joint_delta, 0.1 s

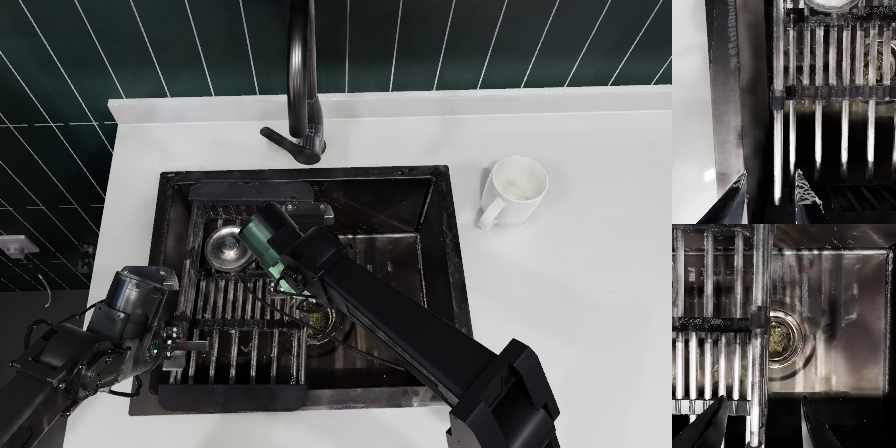R joints 41 124 107 -56 16 42, 394 -3 37, 37 -1 -93, -3 -100 0, 45. L joints -25 78 57 -46 -10 -19, 297 205 54, 38 -1 -93, -4 -100 0, 31. Camera 67 -28 829, 46 -2 -89, -4 -100 0

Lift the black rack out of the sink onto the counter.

R502529542466492506499 L498517510492501492499
